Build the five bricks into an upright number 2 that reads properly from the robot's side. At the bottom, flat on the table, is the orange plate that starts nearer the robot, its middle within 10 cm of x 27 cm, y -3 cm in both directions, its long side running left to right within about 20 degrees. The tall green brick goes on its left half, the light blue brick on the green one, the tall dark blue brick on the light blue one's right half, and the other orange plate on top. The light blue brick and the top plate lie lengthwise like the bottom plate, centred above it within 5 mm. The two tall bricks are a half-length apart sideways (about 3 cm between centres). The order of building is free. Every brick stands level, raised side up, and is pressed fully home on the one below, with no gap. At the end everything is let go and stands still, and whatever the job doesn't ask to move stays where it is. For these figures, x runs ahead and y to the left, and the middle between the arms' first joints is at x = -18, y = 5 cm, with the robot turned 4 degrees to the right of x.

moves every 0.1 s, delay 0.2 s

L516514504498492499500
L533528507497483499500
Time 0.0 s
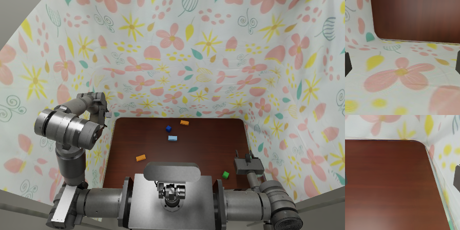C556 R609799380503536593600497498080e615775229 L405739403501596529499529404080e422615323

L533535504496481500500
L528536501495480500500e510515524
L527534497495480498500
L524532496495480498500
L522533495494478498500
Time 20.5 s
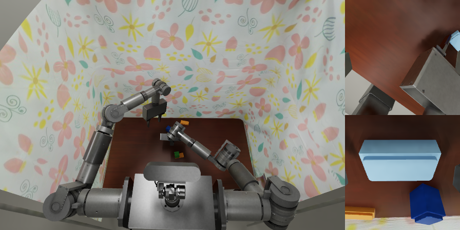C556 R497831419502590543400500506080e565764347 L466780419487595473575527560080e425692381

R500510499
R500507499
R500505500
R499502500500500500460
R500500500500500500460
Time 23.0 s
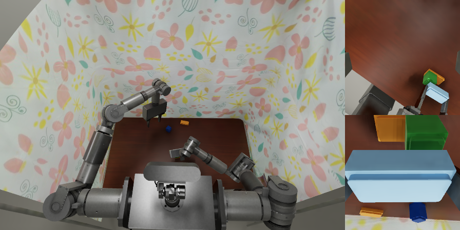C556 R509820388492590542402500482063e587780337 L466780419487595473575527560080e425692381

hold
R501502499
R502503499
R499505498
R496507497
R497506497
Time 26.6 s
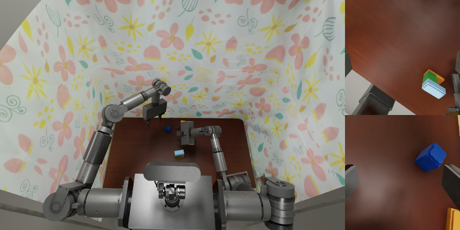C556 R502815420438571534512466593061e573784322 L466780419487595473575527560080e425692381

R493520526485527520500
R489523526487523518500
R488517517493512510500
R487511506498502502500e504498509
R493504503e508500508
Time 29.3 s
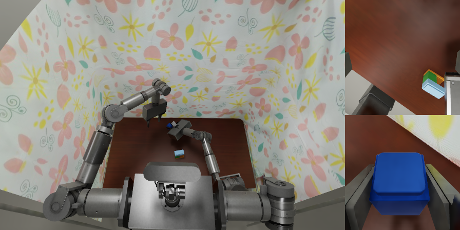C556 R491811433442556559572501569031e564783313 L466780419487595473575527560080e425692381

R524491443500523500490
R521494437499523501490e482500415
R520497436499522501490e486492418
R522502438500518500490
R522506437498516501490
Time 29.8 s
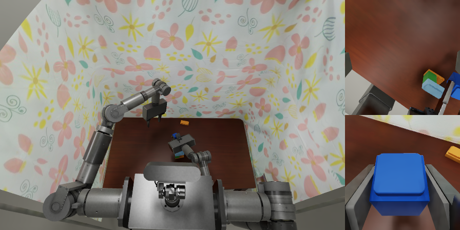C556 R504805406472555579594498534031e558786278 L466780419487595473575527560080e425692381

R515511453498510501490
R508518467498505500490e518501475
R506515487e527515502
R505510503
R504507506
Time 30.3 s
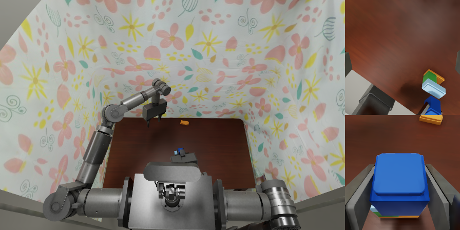C556 R510809385485556582598500518031e557782253 L466780419487595473575527560080e425692381

R503505504e517512515
R501503502e515511514
R501499503
hold
hold
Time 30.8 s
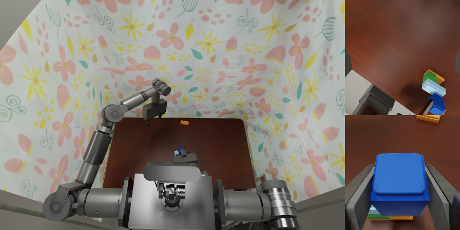C556 R512811387485555582598500518031e564787258 L466780419487595473575527560080e425692381

hold
R499501503
R499503505
R501504505e512509515
R502504504e516510517
R502503504
R501503501
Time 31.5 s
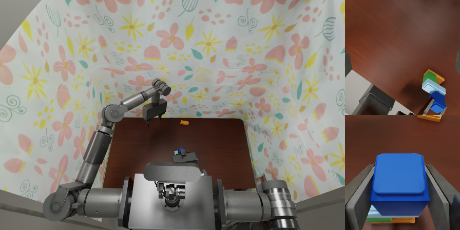C556 R512813389485555582598500518031e566788261 L466780419487595473575527560080e425692381

R500502500
R500503500e512506512
Re512506512
R501499502
hold
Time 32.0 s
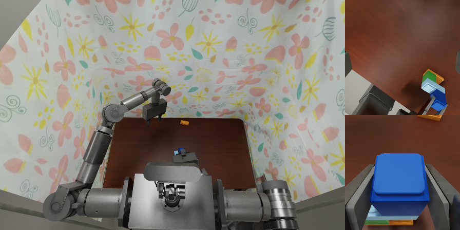C556 R512814390485555582598500518031e570790265 L466780419487595473575527560080e425692381

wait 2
R500501500
R500503500
R500503500
R500503500e509504509
R500501500500500500520e511505512
R501498502500500499520
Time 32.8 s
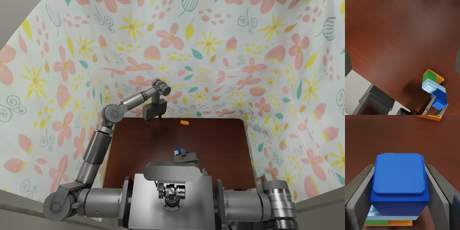C556 R511815390485555582598500518031e572791267 L466780419487595473575527560080e425692381

R501485504500500500513
R500470507
R502475529499505500500
R503484551498509500500e476497552
R501494559498511501505e479495562
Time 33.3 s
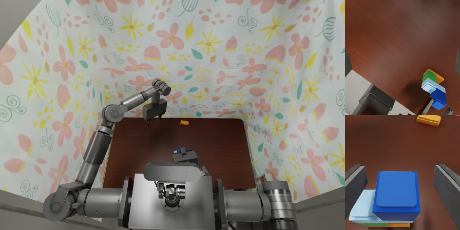C556 R512808394488557581599499515050e570791275 L466780419487595473575527560080e425692381

R502502562499512500505
R502511560498513500512
R502513558497513501511e484482562
R501519555497511500513e492480565
R504521556498511498511
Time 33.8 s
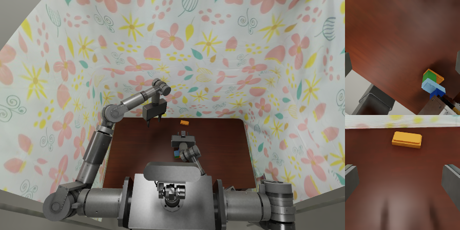C556 R515813424506562578600502491065e559785302 L466780419487595473575527560080e425692381

R504527543498508499508
R503530531499505499505e500482538
R503521520e506489529
R505511516
R503504509
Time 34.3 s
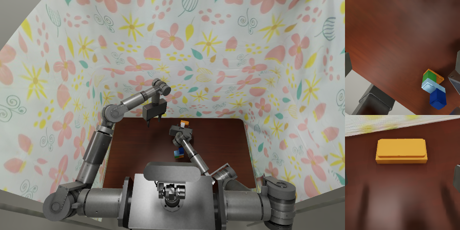C556 R518828444517564574597500477080e557777325 L466780419487595473575527560080e425692381

R501500503
hold
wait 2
R501504511
R503508522
R503508520
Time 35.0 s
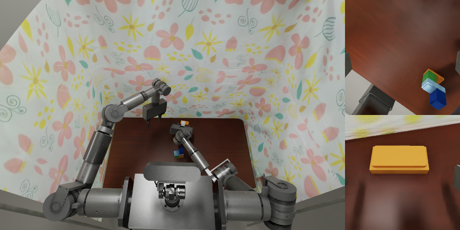C556 R518829447517564575598500478080e558774330 L466780419487595473575527560080e425692381

R502507515
R501507509e503493513
R501507504e505496509
R502504504
R501503502
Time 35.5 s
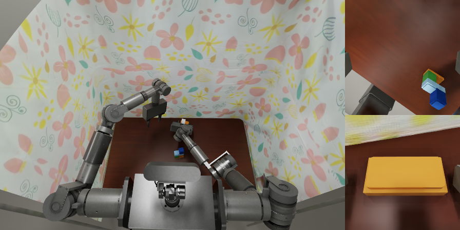C556 R519834454517564575597500478080e557769337 L466780419487595473575527560080e425692381

R500501500500500500460
R500500500500500500460
R500501500500500500460
R500500500500500500460
R499500500500500500460
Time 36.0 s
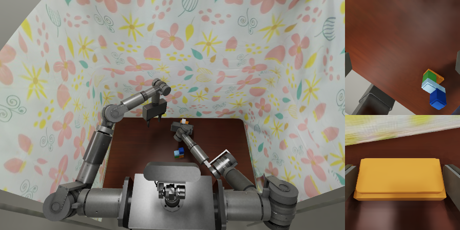C556 R519835455517564575597500478062e558769338 L466780419487595473575527560080e425692381

R500485500500499500490
R500469499
R500456493500497501490
R498446489500494501490e522515495
R496449476501493501490e525518491
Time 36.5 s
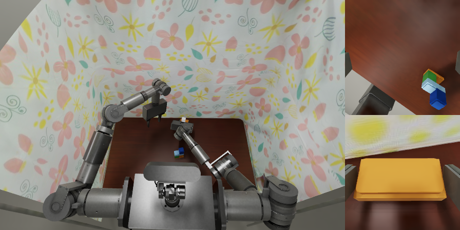C556 R519823453515564575598499481062e561772336 L466780419487595473575527560080e425692381

R497458465501492500490
R493469453501491501490
R492479446501491501490
R491488442500490501490
R491493441500490500490e521519473
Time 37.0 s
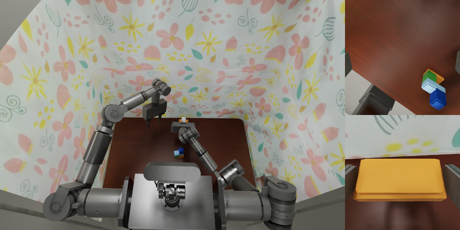C556 R515802433503564577600500496062e570781326 L466780419487595473575527560080e425692381

R492497441500491500490e520517474
R492498442500491500490
R492502441500493500490
R492504442500494500490
R494511456499496500490
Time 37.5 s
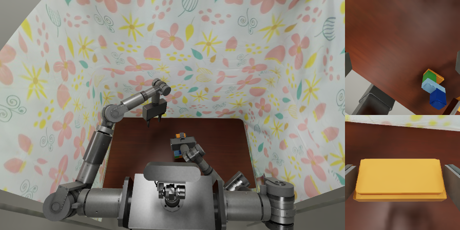C556 R510799402490564576599500513062e578790311 L466780419487595473575527560080e425692381

R496514472499498500490
R499514485
R500511493
R501508497
R501506498
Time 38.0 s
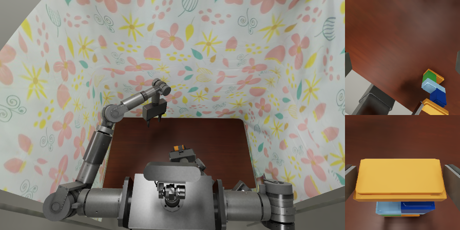C556 R507804388487564576598500518062e581793301 L466780419487595473575527560080e425692381

R501504499
hold
hold
hold
hold
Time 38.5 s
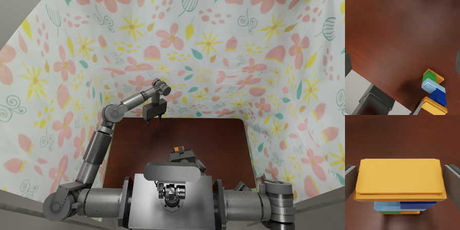C556 R508806387487564575598500518062e582794300 L466780419487595473575527560080e425692381

R499500501
R499501502
R500503501
R501504499
R500504499
R500504500
R500503500
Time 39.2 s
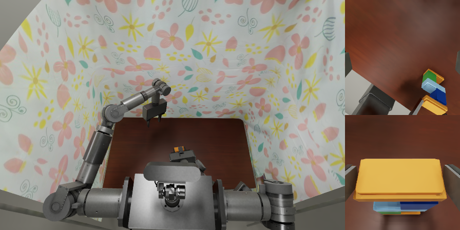C556 R508807387487564575598500518062e583794300 L466780419487595473575527560080e425692381

R500503500
Re504500504
Re504500504
hold
hold
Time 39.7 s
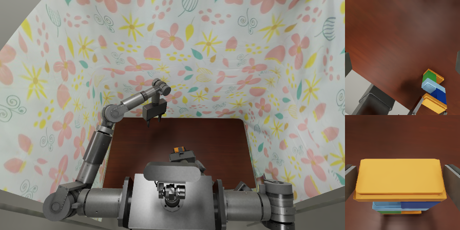C556 R508808387487564576598500517062e583794300 L466780419487595473575527560080e425692381

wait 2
R500501500
R500502500
hold
R500500500500500500519
R500499500501500500519
R502485491500500500512
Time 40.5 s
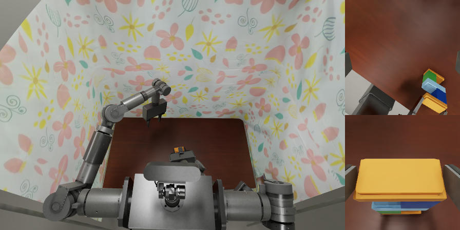C556 R508809387487564576598500517068e583794300 L466780419487595473575527560080e425692381

R504471482
R502470483
R501473485
R500485492
R498495498
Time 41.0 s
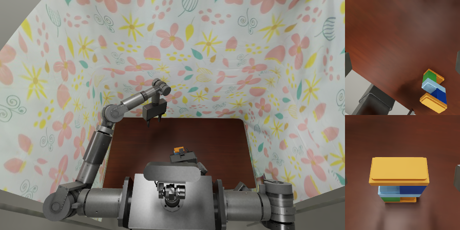C556 R509798380487565575598499518080e581794299 L466780419487595473575527560080e425692381

hold
hold
hold
hold
hold
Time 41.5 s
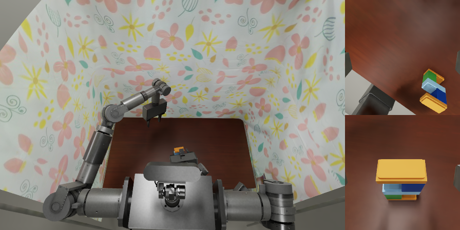C556 R509797380487564575598500518080e580794299 L466780419487595473575527560080e425692381

hold
hold
hold
hold
hold
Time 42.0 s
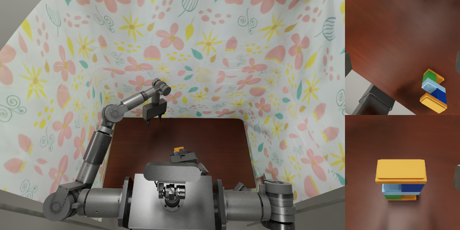C556 R509797380487564575598500518080e580794299 L466780419487595473575527560080e425692381

hold
hold
hold
hold
hold
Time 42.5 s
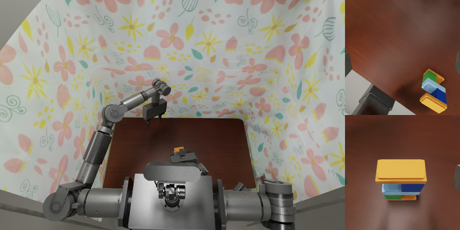C556 R509797380487564575598500518080e580794299 L466780419487595473575527560080e425692381

done
